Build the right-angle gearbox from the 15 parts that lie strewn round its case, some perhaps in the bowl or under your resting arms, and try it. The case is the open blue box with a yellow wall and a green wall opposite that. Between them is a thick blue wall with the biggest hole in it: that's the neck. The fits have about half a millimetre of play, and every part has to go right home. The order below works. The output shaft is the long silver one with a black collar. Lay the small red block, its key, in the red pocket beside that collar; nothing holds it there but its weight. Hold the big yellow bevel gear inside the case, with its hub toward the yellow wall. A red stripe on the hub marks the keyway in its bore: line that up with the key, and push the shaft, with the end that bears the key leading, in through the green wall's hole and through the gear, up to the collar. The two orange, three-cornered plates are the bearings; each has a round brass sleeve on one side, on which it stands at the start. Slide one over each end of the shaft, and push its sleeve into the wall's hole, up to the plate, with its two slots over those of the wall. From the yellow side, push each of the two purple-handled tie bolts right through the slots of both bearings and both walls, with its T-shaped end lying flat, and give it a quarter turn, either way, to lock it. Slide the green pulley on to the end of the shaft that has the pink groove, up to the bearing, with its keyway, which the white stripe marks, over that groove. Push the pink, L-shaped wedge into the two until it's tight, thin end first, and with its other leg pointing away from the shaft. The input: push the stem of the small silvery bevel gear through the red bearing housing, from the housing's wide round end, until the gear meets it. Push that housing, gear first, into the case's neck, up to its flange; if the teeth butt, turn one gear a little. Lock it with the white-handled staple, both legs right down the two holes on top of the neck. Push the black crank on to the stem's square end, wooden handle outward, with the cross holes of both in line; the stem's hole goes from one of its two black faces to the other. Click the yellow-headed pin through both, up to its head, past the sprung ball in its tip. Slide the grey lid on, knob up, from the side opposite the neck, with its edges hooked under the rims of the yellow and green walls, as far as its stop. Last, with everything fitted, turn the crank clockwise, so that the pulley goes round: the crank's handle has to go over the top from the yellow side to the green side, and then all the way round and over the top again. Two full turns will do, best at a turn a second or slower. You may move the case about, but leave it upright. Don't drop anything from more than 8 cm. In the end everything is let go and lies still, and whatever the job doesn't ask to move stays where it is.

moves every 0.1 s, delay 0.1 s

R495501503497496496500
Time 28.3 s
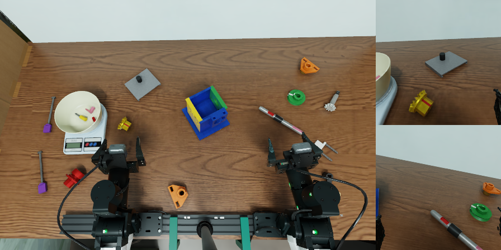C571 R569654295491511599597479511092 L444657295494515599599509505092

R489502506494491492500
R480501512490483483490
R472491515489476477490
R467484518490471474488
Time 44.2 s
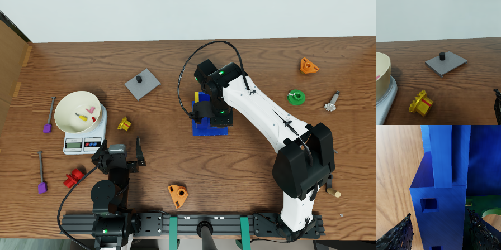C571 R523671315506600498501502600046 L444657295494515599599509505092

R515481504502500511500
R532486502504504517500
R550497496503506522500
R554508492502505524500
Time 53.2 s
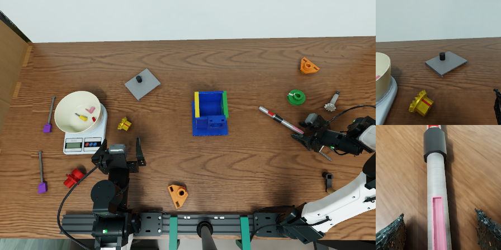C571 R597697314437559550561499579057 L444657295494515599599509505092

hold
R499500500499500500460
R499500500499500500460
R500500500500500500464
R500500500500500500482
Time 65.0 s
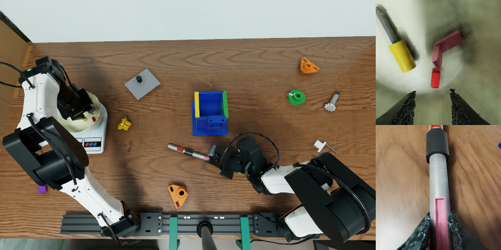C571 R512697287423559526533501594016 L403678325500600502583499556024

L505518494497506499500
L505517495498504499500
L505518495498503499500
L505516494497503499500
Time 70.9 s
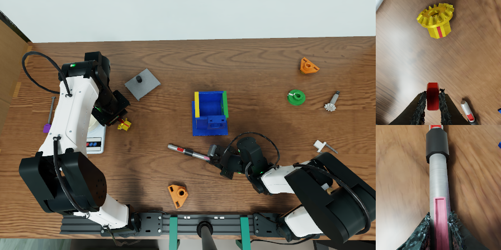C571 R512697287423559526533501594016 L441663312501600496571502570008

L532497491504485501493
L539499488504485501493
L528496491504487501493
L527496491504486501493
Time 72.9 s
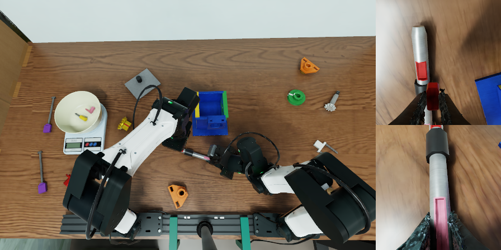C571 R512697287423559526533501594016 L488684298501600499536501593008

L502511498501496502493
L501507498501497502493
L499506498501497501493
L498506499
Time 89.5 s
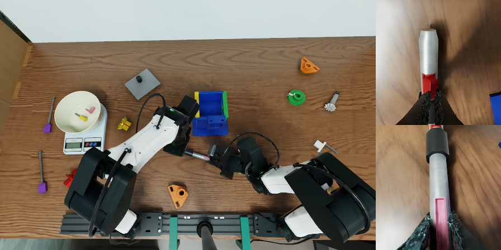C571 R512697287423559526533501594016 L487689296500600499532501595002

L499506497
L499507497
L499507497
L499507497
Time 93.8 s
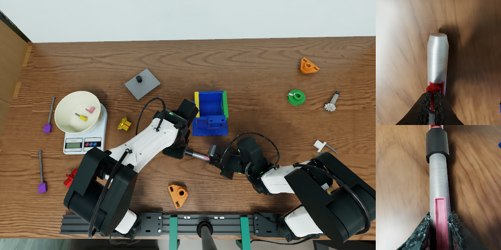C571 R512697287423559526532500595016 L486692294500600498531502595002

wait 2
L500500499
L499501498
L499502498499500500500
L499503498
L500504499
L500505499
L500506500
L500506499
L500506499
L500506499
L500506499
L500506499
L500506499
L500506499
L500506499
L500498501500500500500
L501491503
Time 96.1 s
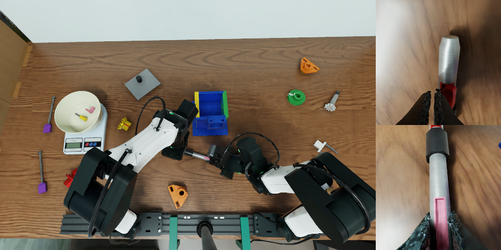C571 R512697287423559526532500595016 L485691292498600495531505595002

L503498504
L503497505
L504497505
L504497505
L504497505
L504497505
L504497505
L503497505
L503497505
L503497505
L503497505
L503497505
L503497505
L502498504
L502498503
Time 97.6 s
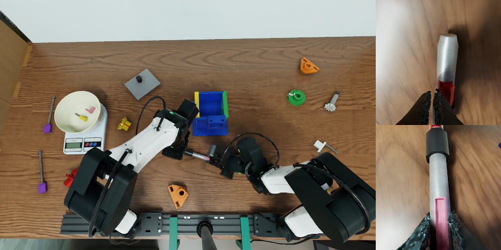C571 R512697287423559526532500595016 L485691292498600495531505595002

L501499502
L501499502
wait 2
L502499503501500499500
L503500506502500498500
L504501507503500498500
L503502506503500499500
L501504502
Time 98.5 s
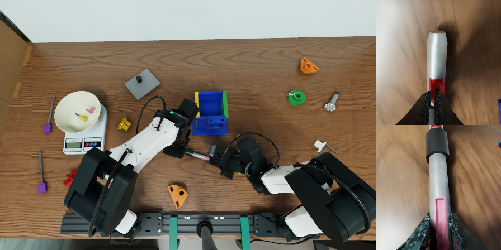C571 R512697287423559526532500595016 L487691295500600499531501595002

L500506500
L499507498500500500500
L498509496
L496509494
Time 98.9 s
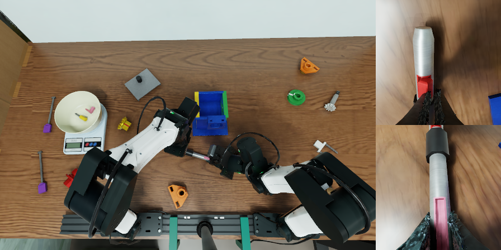C571 R512697287423559526532500595016 L488691296502600501531498595002

L495509492
L494509491497500502500
L494509491497500502500
L494509491497500502500
L494509491497500502500
L494509491497500502500
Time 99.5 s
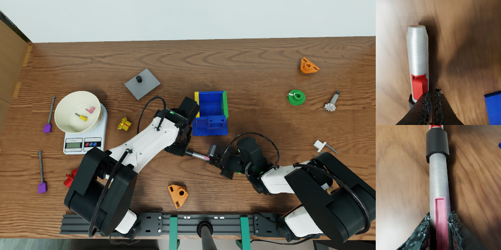C571 R512697287423559526532500595016 L488691297503600502531497595002

L495507492
L497504495
L498503496
L498503496
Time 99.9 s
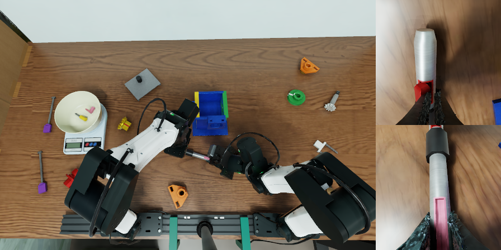C571 R512697287423559526532500595016 L488692296502600501531498595002

L498503496
L499498498500500500500
L500493501501500499500
L500494501
L501494502
L499494499501500500500
L498494497500500500500
L498494496
L498494496
L498494496
L498494496
L498494496
L499495498
L500497500
L501497502
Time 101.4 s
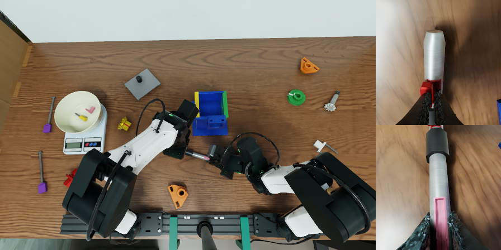C571 R512697287423559526532500595016 L487692294501600500531499595002

L501497502
L501497502
L501497502
L501497502
L501497502
L501497502
L501497502
L501498502
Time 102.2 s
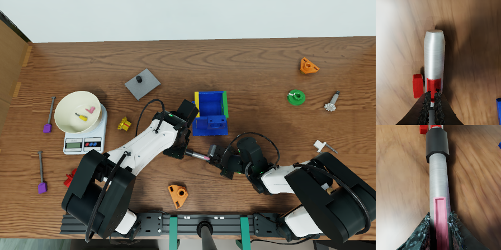C571 R512697287423559526532500595016 L487691294502600501531499595002

hold
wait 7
L501499502
hold
R500496500 L499496498500500500520
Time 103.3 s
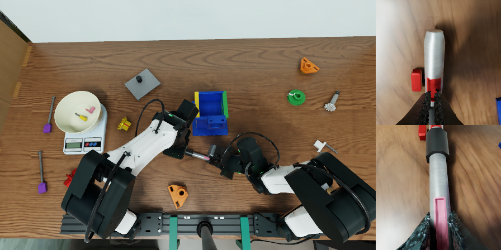C571 R512697287423559526532500595016 L487691294502600501531499595002

R500492500 L498492494500500500520
R501491505501502501490 L498493493500500500510
R501491511502503501490 L498497492501501501500
R502493515502504501490 L497503490
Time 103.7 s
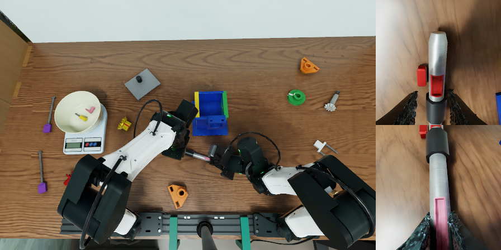C571 R513697287424560526533501594016 L487688293502600502532498595022

R502493518502505501490 L495506487499502503500
R501495516502505501490 L495511490499501503500
R499496514503504501490 L495515493
R499497513502504501490 L495513495
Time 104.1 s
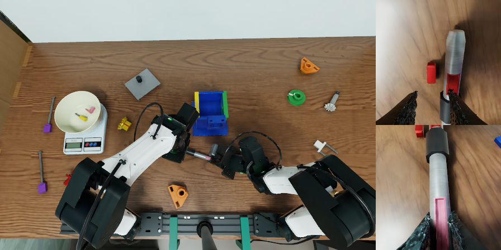C571 R514697287424560526534501594016 L486690290502600500533499594022

R500499512502504500490 L495514496
R500500511501504500490 L495515497499500503500
R500501510501504500490 L495517496498500503500
R500500509501504500490 L494519496498500503500
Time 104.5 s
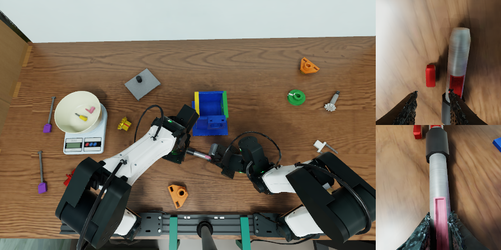C571 R513697288424559527534501594016 L487691291502600502533498594022

R501500509501503499490 L494520495498500504500
R501500508501503499490 L493517494497500504500
R501500508501503499490 L494516495497500504500
R501500508501503499490 L494515497498500504500
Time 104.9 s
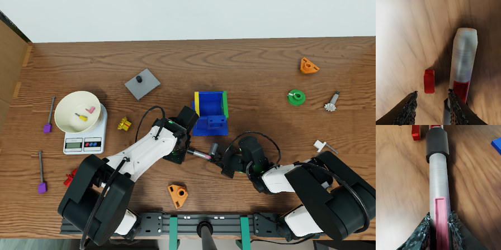C571 R513697288424558528535501594016 L487693291502600501533498594022

R501500508501503499490 L494514497498500503500
R501500508501503499490 L494512496498500503500
R501500508501503499490 L494512495498500503500
R501500508501503499490 L493512495498499504500
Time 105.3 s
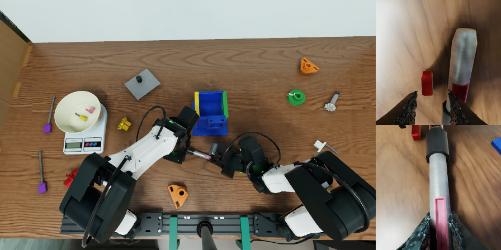C571 R513697288424558528535501594016 L487694291502600502533498594022

R501500508501503499490 L493512495498499504500
R501500508501503499490 L494511495498500503500
R501500508501503499490 L494511495498500504500
R501500508501503499490 L494511495498500504500
R501500508501503499490 L494511496498500503500
R501500508501503499490 L494511495498500503500
R501500508501503499490 L493511495498500504500
R501500508501503499490 L493511495498500504500
R501500508501503499490 L494511496498500503500
R501500508501503499490 L494511496498500503500
R501500508501503499490 L494511495498500504500
R501500508501503499490 L494511495498500504500
R501494508501503499490 L494508496498500503500
R501489509501503499490 L494506496498500503500
R501487510502503500490 L494506497499500503500
R499488511503502501490 L495503499500500503500
R497489511503502501490 L495500499500500503500
R497489511503502501490 L495500499500500503500
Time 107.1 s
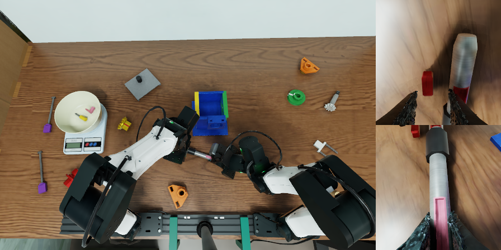C571 R514697288425560527535502593016 L487694291502600501533498594022

R497489512503502501490 L496500500
R497491512503502502490 L497502502
R497492512504502502490 L497504501500500503500
R497495511503502501490 L497506501
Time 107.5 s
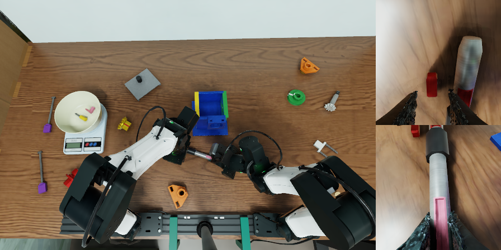C571 R514697288425560527536502593016 L486694290501600500533499594022

R497497511503502501490 L497508501499500503500
R498497510502502501490 L497510501499500503500
R498496509 L497512501499500504500
R498496509 L497511501499500503500
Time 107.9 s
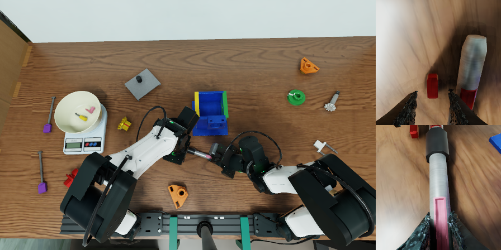C571 R514697288425560528536501593016 L486695290501600500533500594022

R498496509 L496509501499500503500
R498496509 L497507501
R498496509 L497507501
R498496509 L497507501
R498496509 L497507501
R498496509 L497507501
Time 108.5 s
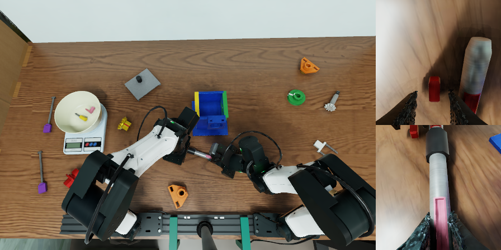C571 R514697288425560528536501593016 L486696290500600499533501594022

R498496509 L497506501
R498496509 L498504501
R498496509 L499502501
R498496509 L499502500
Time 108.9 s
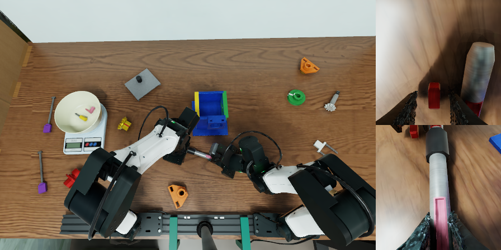C571 R514697288425560528536501593016 L486697290498600499533502594022

R498496509
R498496509
R498496509
R499497506 L499501500500500501478
R499498503501501500490 L499501500500500501478
R500499500500500500490 L499501500500500500493
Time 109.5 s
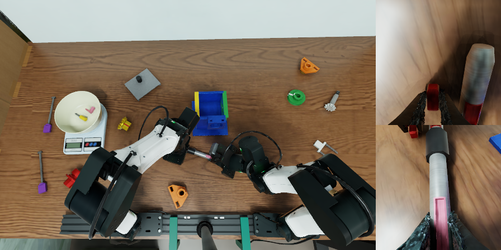C571 R514697288425560528536501593016 L485697290498600499533502594008

L500501500500500500493
L500501500500500500493
hold
hold
R500498501
R500498501
R500498501
R499498501
R499498501
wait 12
L499494499
L500488500
L500482501
L502476503
L507477512503500498493
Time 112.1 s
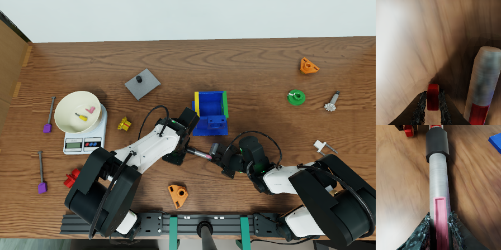C571 R514697288425560528536501593016 L485696289496600496533505594008

L510479517505501497493
L510483516504501497493
L508487513503502498493
L507490511
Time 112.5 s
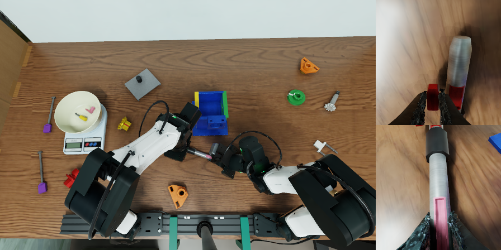C571 R514697288425560528536501593016 L487692293499600500533501594008

L506492510
L506492510
L505492509
L503493506
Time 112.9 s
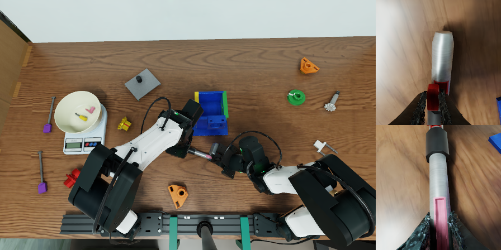C571 R514697288425560528536501593016 L489692296499600500534501594008

L502495504
L502495503
L501495503
L502494503
L502494503
L502494503
L502494503
L502494503
L501495503
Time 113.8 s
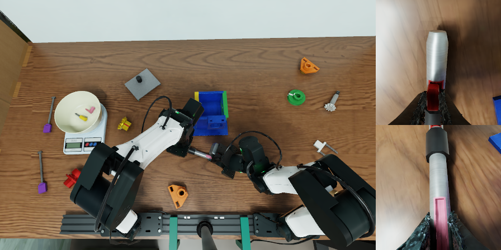C571 R514697288425560528536501593016 L489692296499600500534500594008

L501496502
L500497500
L500497500
L500497500
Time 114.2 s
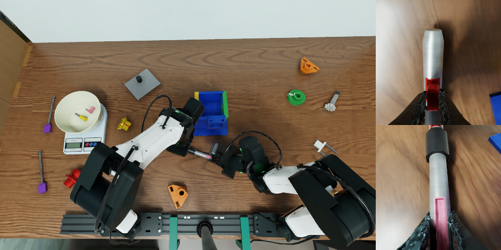C571 R514697288425560528536501593016 L489692296499600500535500594008

L500497500
L500497501
L500497501
L501498501
L501498500
L500498500
L500498501
L500498500
L500498500
L500498500
L500498500
L500498500
L501498500
L501500500
L500501500500500500493
L500503500
L500505500499500501493
L500506500
L500508500
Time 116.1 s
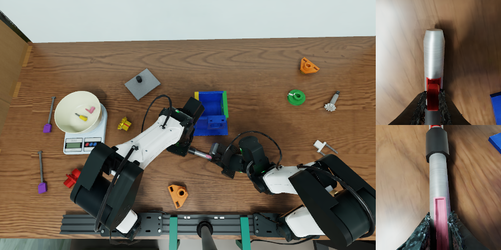C571 R514697288425560528536501593016 L489692296498600499535501594008

L500506500
L500505500
L499505499
L499505499
L499505499
L499505499
L499505499
L499505499
L500505499
L500505499
L501505500
L501505500499500500493
L501505500
L501505500
L501505500
L501505500
L501505500
L501505500
L501505500
L501505500
L501505500
L501505501
L502505502
L502505502500500499493
L502504502
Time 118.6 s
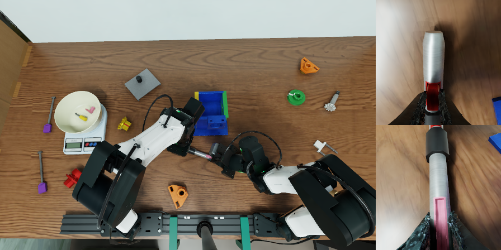C571 R514697288425560528536501593016 L489693297497600499535502594008

L502503502
L502503502
L503503502
L503503502
L503503502
L503503502
L503503502
L503503502
L503503502
L503503502
L503503502
L501501501
L500500499500500500493
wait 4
L499500500500499500517
L499500500500499500517
L500500500500500500512
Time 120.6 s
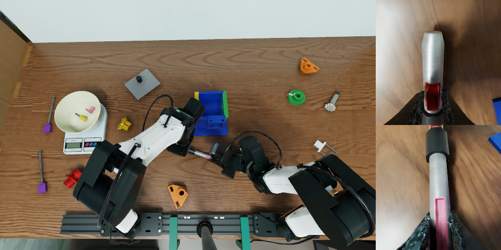C571 R514697288425560528536501593016 L489693297498600499536502593017

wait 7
L499494500
L500488500
L499476500
L498465501
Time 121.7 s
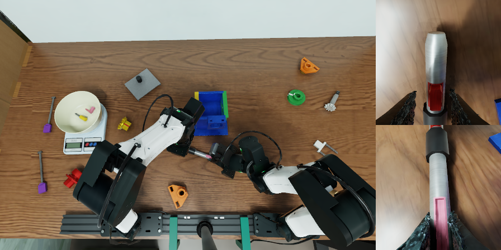C571 R514697288425560528536501593016 L488692295496600496536505593023

L487466499504500500512
L476470497507501500512
L468479493506501502506
L459487489504502505520
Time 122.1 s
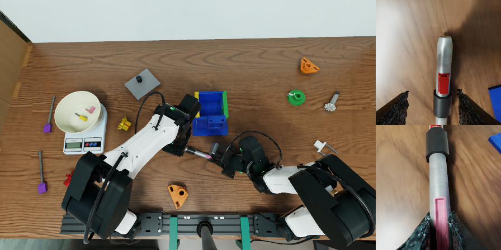C571 R514697288425560528536501593016 L485684295497600500535501594035

L455492489503503508520
L451492490503504509509
L462492492502504507500
R501499500 L463491499503505508506
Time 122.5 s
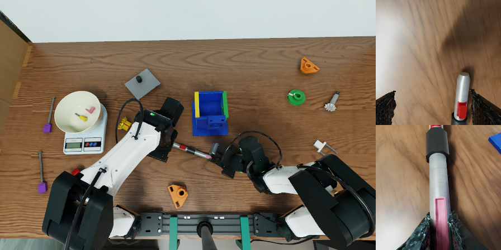C571 R514697288425560528536501593016 L470682292490599504536500593054

R501497500 L460491505503505509506
R501495500 L454491508504505510500
R501495500 L464492505503504508500
R502491500 L468492511503505508500
